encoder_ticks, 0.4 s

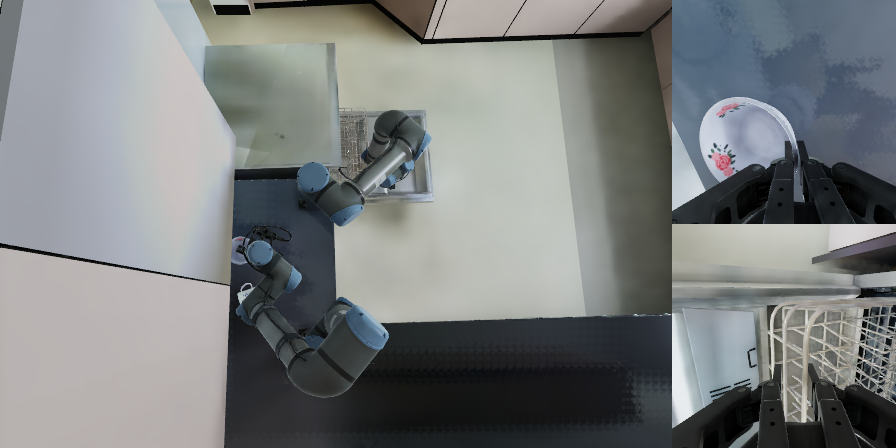R joints -226 -191 -85 -17 113 128, -287 -544 275, 53 -3 -85, 85 2 53, 24. L joints -132 -84 -140 -30 96 69, 235 -42 933, 27 -10 -96, -89 34 -29, 6. Camera -76 141 2418, 0 -20 -98, -100 2 0
-524,-125,1079,1860,3329,3501,24,550,1087,456,1708,3140,2837,6

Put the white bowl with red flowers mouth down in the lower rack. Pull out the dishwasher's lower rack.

-543,-118,1105,1831,3314,3486,24,550,1087,456,1708,3140,2837,0
